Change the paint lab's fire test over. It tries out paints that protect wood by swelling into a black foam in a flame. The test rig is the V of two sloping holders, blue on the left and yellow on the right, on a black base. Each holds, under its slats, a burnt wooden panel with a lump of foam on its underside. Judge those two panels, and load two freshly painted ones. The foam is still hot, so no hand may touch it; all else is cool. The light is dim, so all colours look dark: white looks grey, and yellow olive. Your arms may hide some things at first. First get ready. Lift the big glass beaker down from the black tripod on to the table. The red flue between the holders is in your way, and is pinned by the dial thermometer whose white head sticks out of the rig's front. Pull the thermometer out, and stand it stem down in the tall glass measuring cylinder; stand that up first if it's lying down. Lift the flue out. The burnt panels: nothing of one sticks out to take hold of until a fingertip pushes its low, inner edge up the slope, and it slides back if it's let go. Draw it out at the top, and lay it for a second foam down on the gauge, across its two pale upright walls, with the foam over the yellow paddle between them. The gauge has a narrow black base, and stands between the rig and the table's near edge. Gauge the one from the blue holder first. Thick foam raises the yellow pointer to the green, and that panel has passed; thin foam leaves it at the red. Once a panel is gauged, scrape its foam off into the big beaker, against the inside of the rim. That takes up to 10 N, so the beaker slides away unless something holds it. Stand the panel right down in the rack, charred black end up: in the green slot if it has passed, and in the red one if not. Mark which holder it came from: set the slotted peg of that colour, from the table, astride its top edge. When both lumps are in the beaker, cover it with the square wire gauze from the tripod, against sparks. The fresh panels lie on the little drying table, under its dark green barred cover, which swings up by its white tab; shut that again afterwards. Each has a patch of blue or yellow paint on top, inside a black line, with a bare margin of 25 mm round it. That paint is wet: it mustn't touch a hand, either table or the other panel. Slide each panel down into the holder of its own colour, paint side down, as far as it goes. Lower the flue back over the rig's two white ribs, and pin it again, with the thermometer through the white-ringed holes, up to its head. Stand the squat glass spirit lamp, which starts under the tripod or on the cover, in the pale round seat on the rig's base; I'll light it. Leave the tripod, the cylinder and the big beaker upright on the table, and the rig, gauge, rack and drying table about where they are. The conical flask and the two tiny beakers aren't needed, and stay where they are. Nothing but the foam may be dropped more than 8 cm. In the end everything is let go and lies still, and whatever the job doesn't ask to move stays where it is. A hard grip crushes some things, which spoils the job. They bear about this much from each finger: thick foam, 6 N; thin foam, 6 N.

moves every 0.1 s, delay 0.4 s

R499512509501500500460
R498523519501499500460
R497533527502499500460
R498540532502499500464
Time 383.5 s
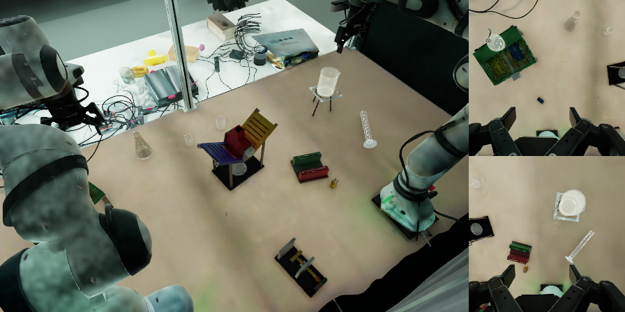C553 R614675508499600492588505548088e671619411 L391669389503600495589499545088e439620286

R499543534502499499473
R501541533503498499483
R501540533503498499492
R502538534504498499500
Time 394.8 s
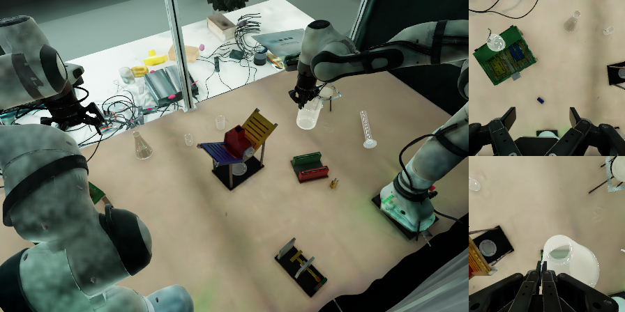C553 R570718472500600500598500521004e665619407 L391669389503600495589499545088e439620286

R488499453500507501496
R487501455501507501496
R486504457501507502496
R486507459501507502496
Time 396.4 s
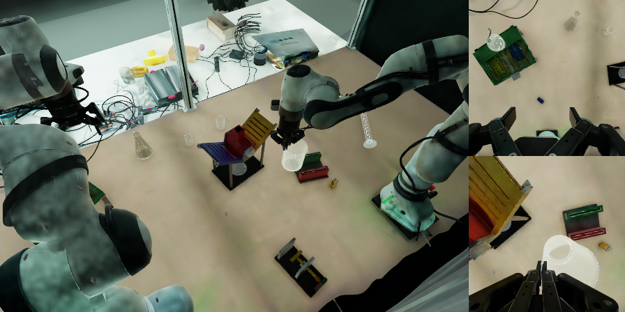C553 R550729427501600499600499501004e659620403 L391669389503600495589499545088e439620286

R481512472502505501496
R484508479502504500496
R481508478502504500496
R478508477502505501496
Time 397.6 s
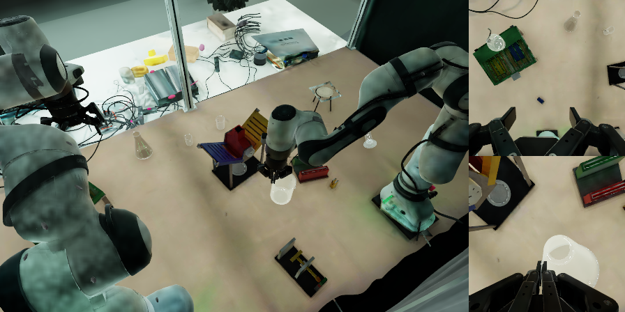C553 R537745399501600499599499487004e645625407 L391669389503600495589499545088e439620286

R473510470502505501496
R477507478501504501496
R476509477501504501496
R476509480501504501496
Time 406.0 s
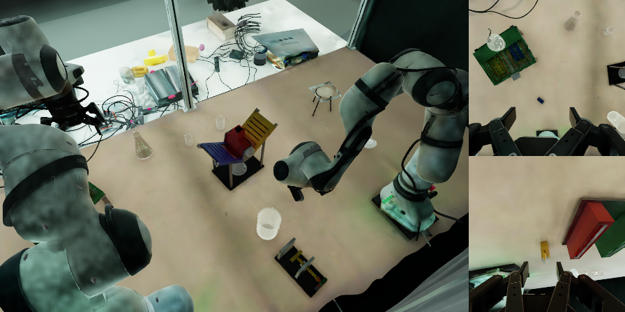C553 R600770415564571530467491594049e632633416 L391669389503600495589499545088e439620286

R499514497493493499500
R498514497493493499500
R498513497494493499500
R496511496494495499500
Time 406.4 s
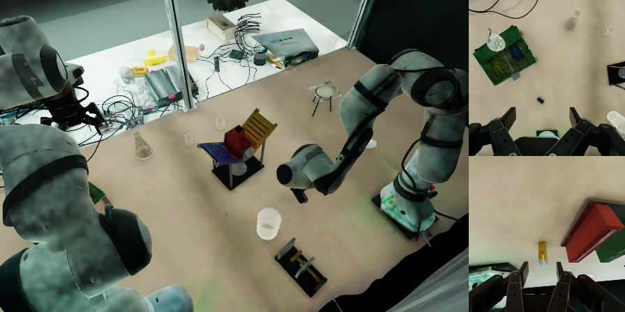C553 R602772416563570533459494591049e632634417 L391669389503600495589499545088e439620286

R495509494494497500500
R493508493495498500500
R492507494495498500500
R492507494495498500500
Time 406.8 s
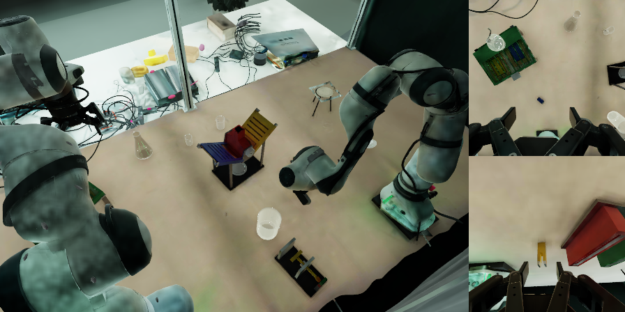C553 R604774417563569536454496589049e631634417 L391669389503600495589499545088e439620286

R492507494495498501500
R492506494496499501500
R494504496497499500500
R495502497
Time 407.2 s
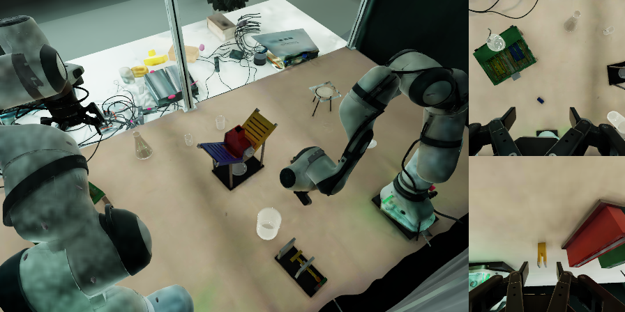C553 R605775417563569536453497588049e631634417 L391669389503600495589499545088e439620286

R496500498
R497500499
hold
hold
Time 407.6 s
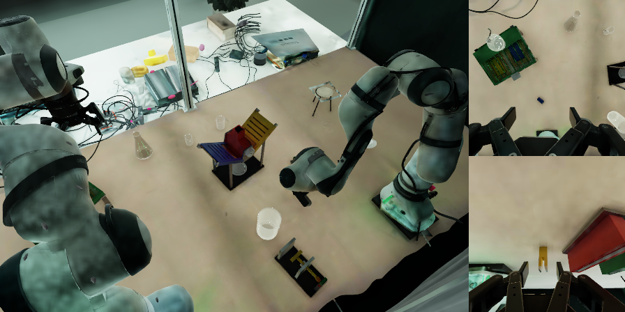C553 R603776416562570534452500588049e630635418 L391669389503600495589499545088e439620286

R501498501
R501498501
R501498501
R501498501
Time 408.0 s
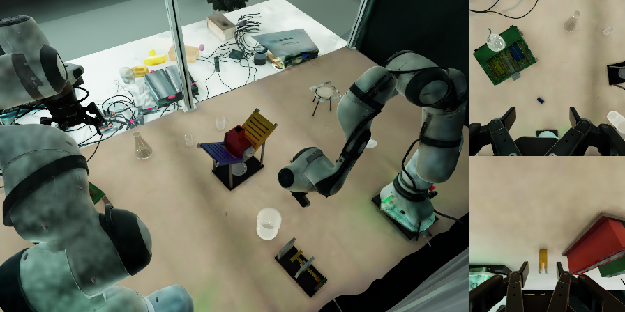C553 R602777416562571534452501588049e630636419 L391669389503600495589499545088e439620286

R501498501
R501498501
R501498501
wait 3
R505503502500504500500
R509507505500507500500
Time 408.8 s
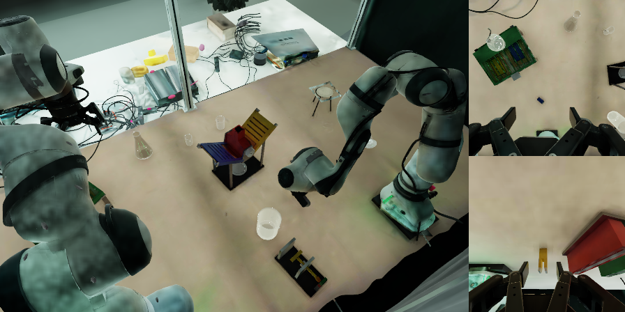C553 R602777416562571534452501588049e630636419 L391669389503600495589499545088e439620286

R515514508500507500500
R519519508500506500500
R521522506500504501500
R516520502500503502500
R514519502500502502500
R512517502500502503500
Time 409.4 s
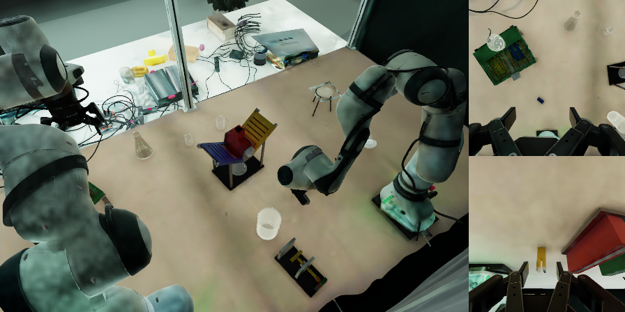C553 R604777418564570532454501589049e630636420 L391669389503600495589499545088e439620286

R511516502500501503500
R511516502500501503500
R510515502500502503500
R510515502500502503500
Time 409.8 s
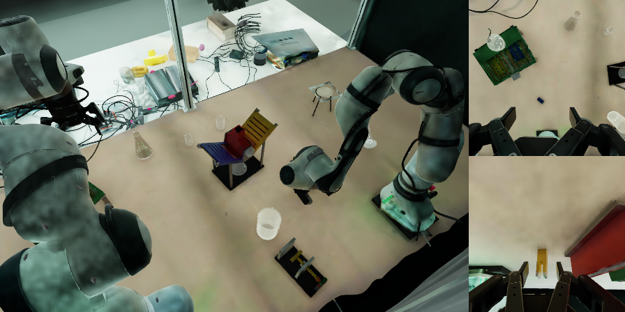C553 R608781419565569531456502590049e629637422 L391669389503600495589499545088e439620286

R510515503500502503500
R509513502
R507511500
R506509499
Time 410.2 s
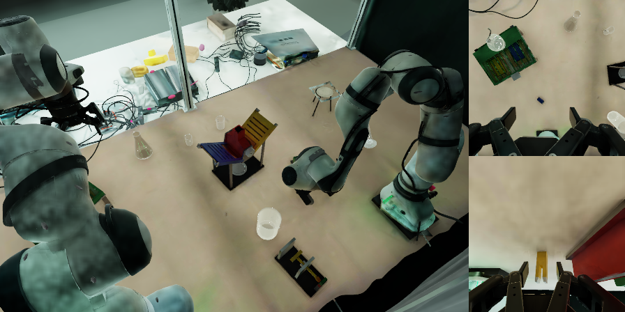C553 R610783420565569531456501590049e628638423 L391669389503600495589499545088e439620286

R504508499
R504508499
R504508499
R504507500
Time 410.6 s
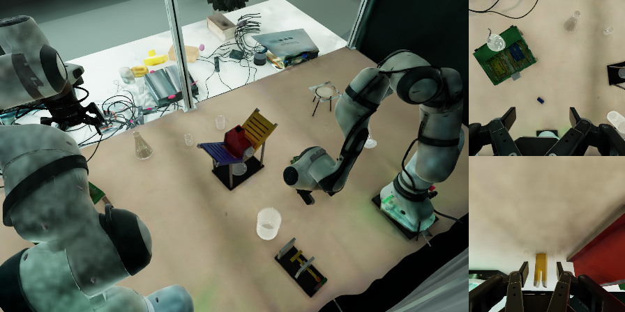C553 R611785421565569531456501590049e628638423 L391669389503600495589499545088e439620286

R503504500
hold
R500500500501500500460
R499499500501499500460
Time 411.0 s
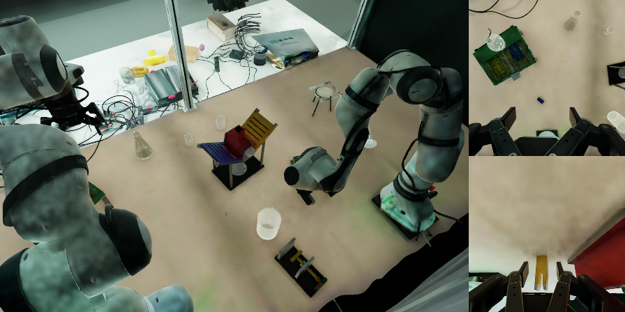C553 R612786421564571530457501590049e628638423 L391669389503600495589499545088e439620286

R499499500501499500460
R499499500500499500463
R499499500500500499472
R499499500500500499481
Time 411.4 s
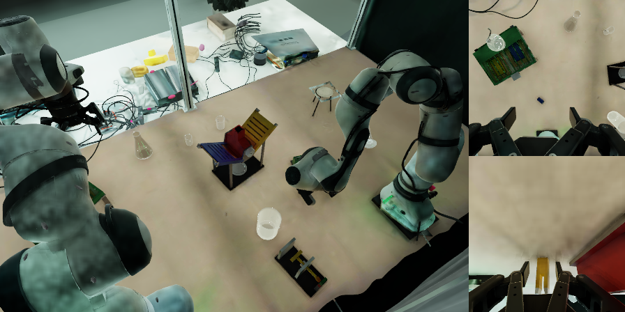C553 R613787421564571530458500591042e628638423 L391669389503600495589499545088e439620286

R499499500500500499481
R499498500500500500481
hold
hold
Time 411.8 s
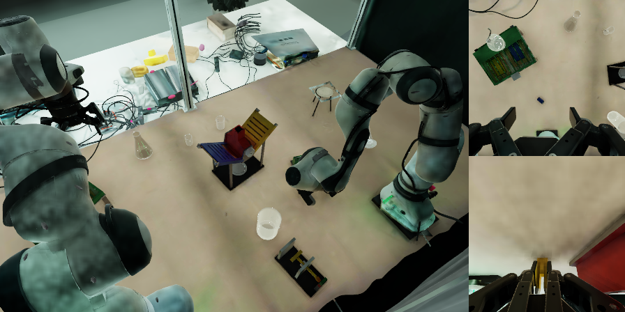C553 R613787421564571530457500590018e628638423 L391669389503600495589499545088e439620286

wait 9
R501476501
R502453502499500501490
R502437511495499508490
R503429521492499515490
R509430534491498521490
R512435542491498525490
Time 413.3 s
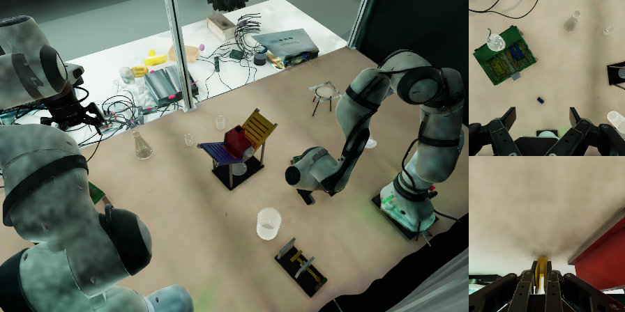C553 R612785421564571530457500590018e631636421 L391669389503600495589499545088e439620286

R512443549492498527490
R508448554493498529490
R507460556493498530490
R509474553491498528490
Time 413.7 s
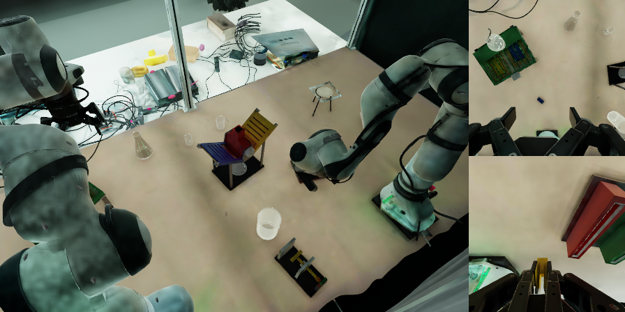C553 R610768423556580520458507590018e649624409 L391669389503600495589499545088e439620286

R510489536494498520490
R510499535493499518490
R507505537492499519490
R506507531493500515490
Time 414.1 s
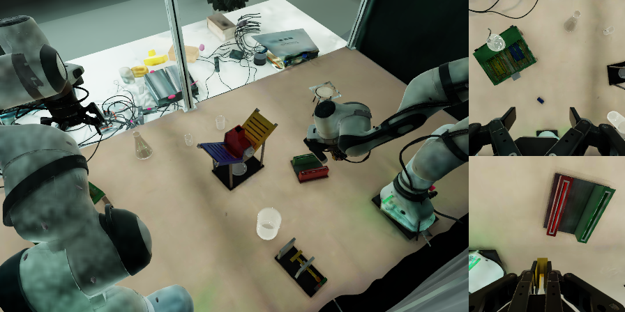C553 R610753438532594512455504589018e675619389 L391669389503600495589499545088e439620286

R507507537491500516490
R505507540491500518490
R504506533492500514490
R505508538492500515490
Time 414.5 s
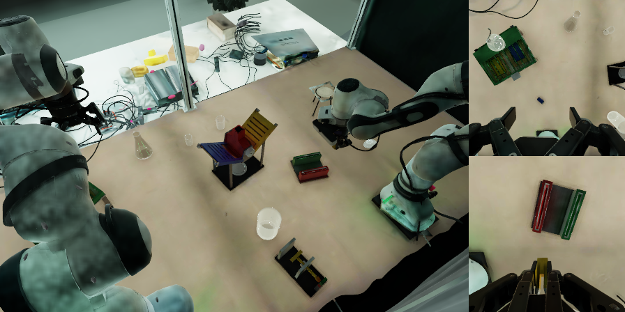C553 R611749448512599504453502588018e685620385 L391669389503600495589499545088e439620286

R504509541490500517490
R502510535492500513490
R501514540491500515490
R499518544490499516490
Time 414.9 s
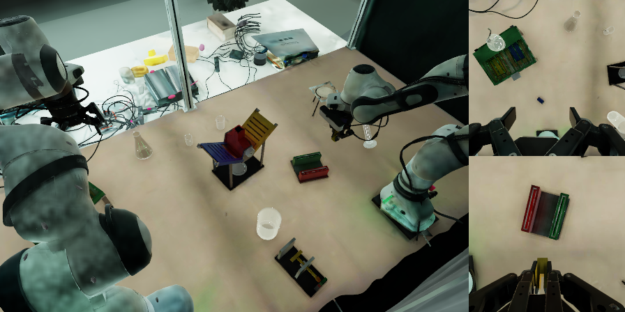C553 R612749458495600496452501588018e687620389 L391669389503600495589499545088e439620286

R498518536492499512490
R500527539492500512490
R500535539491500513490
R500535534492499511490
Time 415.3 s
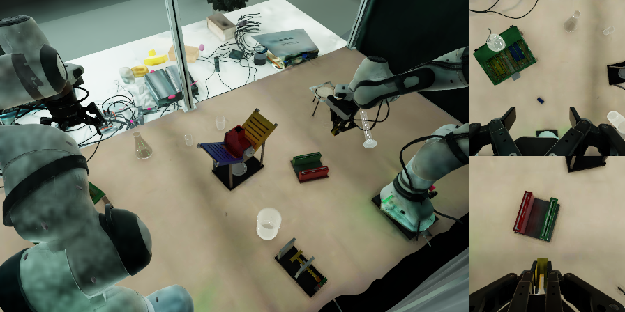C553 R613749467477596487451501587018e687619395 L391669389503600495589499545088e439620286

R503542534492499510490
R503547533491499510490
R502550532490498511490
R504556532490498511490
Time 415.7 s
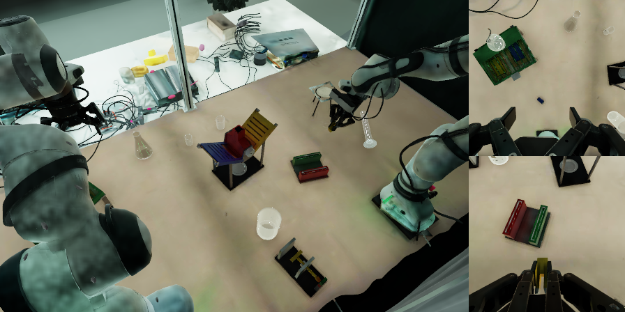C553 R612753476460589479451499587018e681619406 L391669389503600495589499545088e439620286

R506558532491498510490
R508557530492499509490
R508549525493499507490
R508544518494500504490
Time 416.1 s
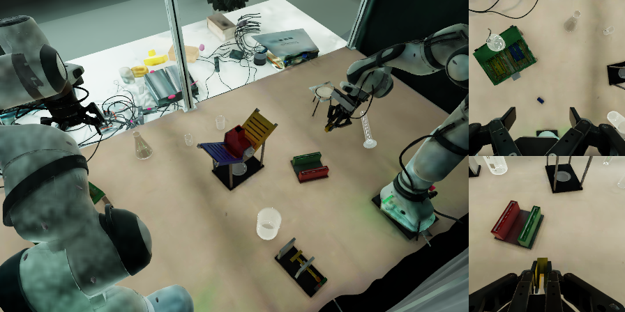C553 R611761482448581472450498587018e669621420 L391669389503600495589499545088e439620286

R506538513496500502490
R504534508496500501490
R504530505497500501490
R505527503497501501490e497518526
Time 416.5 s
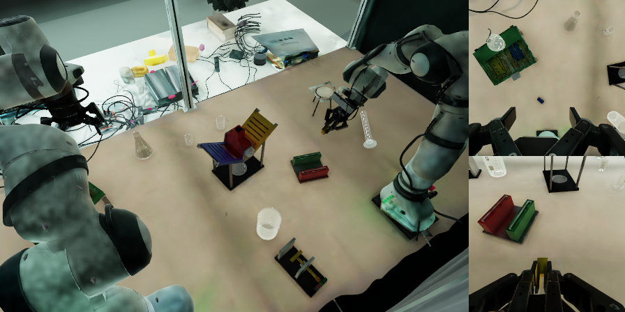C553 R611773489440573467449498586018e657629435 L391669389503600495589499545088e439620286

R506526503497501501490e501516525
R507522503497501500490
R508522504
R508523503
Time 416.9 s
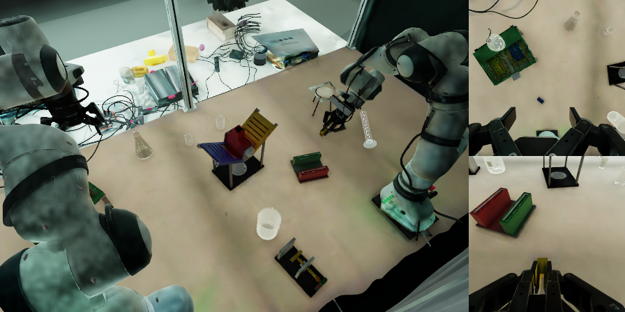C553 R611779491439571465448498585018e652633442 L391669389503600495589499545088e439620286

R507524501
R507522500
R507520501
R508518501
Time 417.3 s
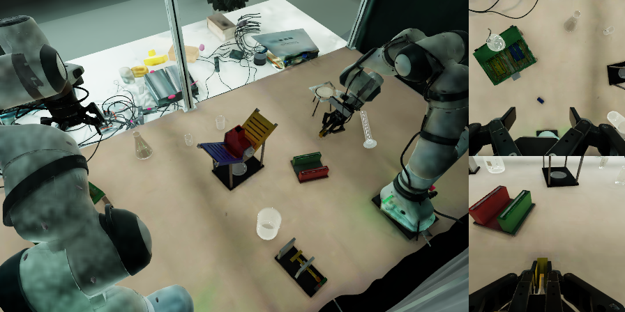C553 R611781491438570464448498585018e652635445 L391669389503600495589499545088e439620286

R508516502
R508516502
R508516502
R507515501
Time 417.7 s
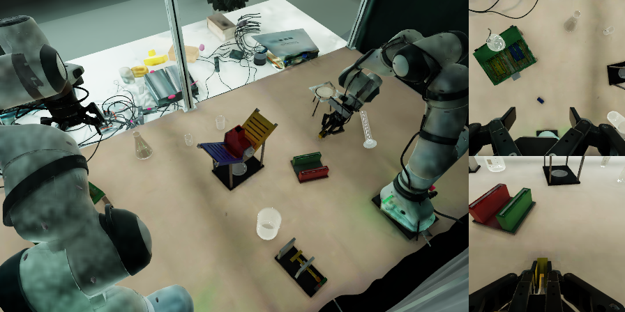C553 R611783491439570464447498585018e652636446 L391669389503600495589499545088e439620286

R505511501
R502506501
hold
hold
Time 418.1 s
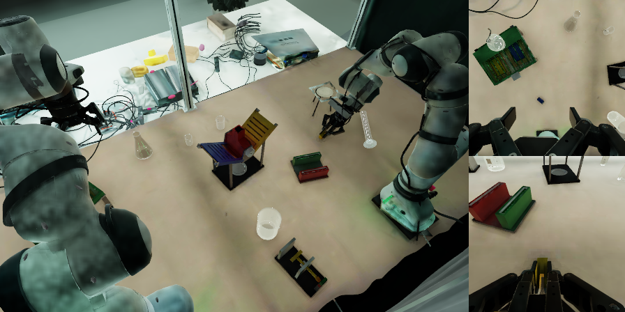C553 R612785491439570464448499586018e652637447 L391669389503600495589499545088e439620286

hold
hold
hold
R500499499500501500530
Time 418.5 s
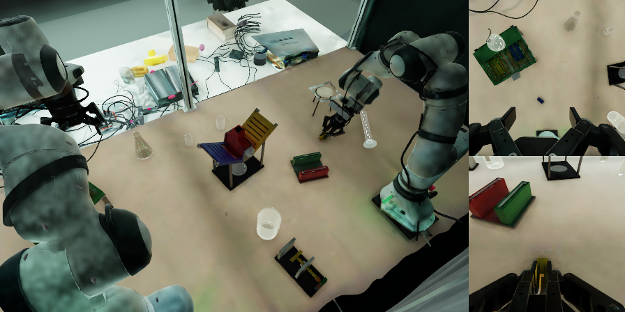C553 R613787492439570464449500586018e652639449 L391669389503600495589499545088e439620286

R500499499500501500530
R500499499500500500529
R500499498500500500521
R500499498500500500512
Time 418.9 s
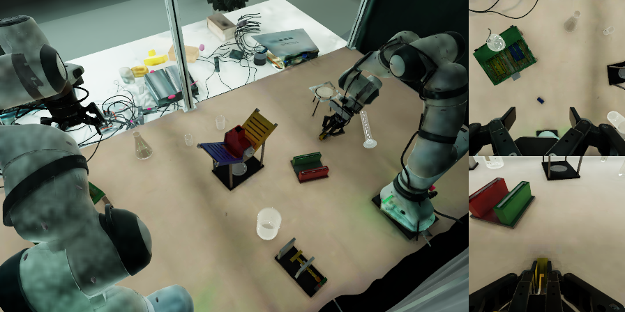C553 R613787492439570464449500586018e652639449 L391669389503600495589499545088e439620286

R500499498
R500499498
R500499498
R500499498
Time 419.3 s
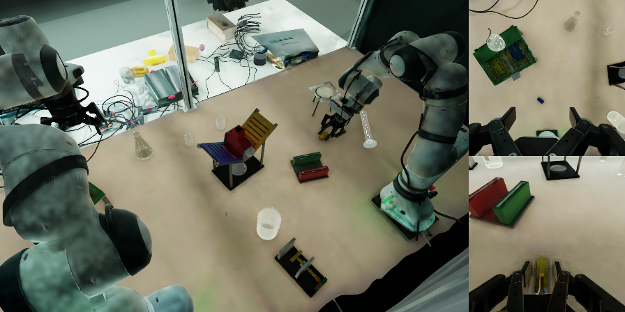C553 R613787492439570464449500586046e652639449 L391669389503600495589499545088e439620286

R501499498
R500499498
hold
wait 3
R509478505
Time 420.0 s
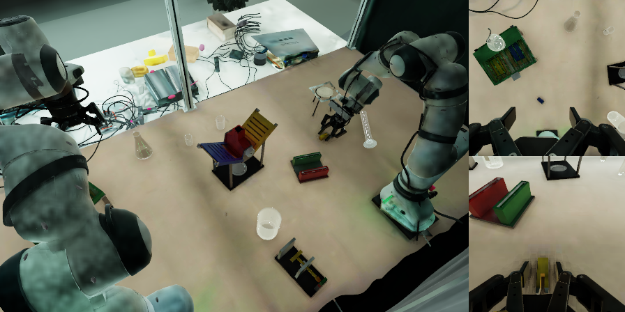C553 R613787492439570464449500586048e652639449 L391669389503600495589499545088e439620286

R518458510500501499500
R524453511497506495516
R527455508493511492516
R526465502490516489513
R525475498488518487500
R525483498487519485500
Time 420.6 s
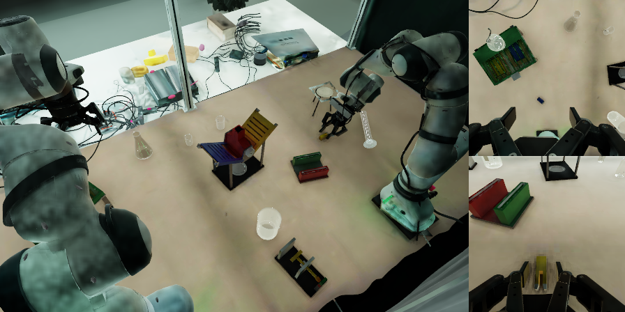C553 R615784494439571466450499587049e653637447 L391669389503600495589499545088e439620286

R526486500488519484500
R527487502488520483500
R527487503489520483500
R527486504489520483500
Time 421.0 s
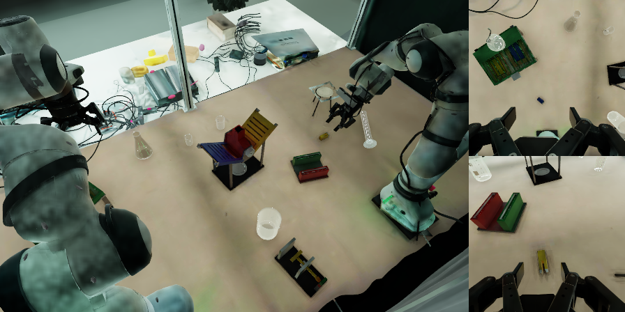C553 R621773498440574470466510594064e659631440 L391669389503600495589499545088e439620286

R527486504489521483500
R527487504489521483500
R527488505489521483500
R528489505489521483500
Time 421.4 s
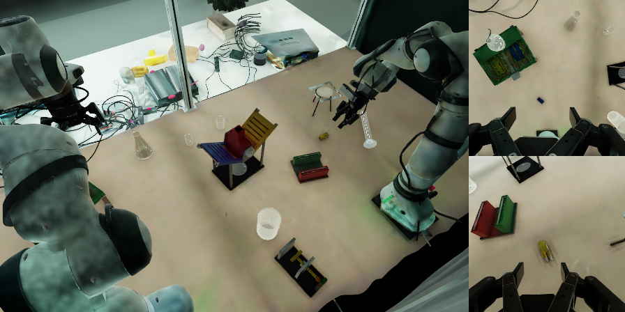C553 R628770499445579474488524596064e662628436 L391669389503600495589499545088e439620286

R528490506489521483500
R528492506490521482500
R528493507490521482500
R528494508490521482500
